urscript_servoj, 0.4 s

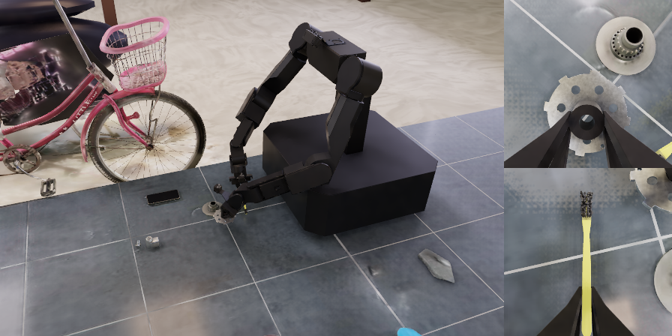R joints -30 18 67 -58 -25 34 30, 361 -38 52, 4 48 -88, 97 -22 -8, 9. L joints 25 -7 -25 48 5 -32 -35, 475 66 66, 32 -41 -85, -76 -65 3, 32. Camera 881 1477 1299, -29 -77 -56, -94 35 0
servoj([-0.5276, 0.3168, 1.1697, -1.0090, -0.4384, 0.5936, 0.5210]) # right
rq_move(233) # right
servoj([0.4294, -0.1148, -0.4443, 0.8342, 0.0932, -0.5608, -0.6037]) # left
rq_move(174) # left

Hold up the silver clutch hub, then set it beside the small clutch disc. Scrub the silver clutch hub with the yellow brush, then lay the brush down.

servoj([-0.5281, 0.2854, 1.2163, -0.9771, -0.3454, 0.5672, 0.4570]) # right
rq_move(255) # right
servoj([0.5021, -0.0617, -0.4782, 0.6504, 0.0290, -0.4993, -0.5840]) # left
rq_move(255) # left
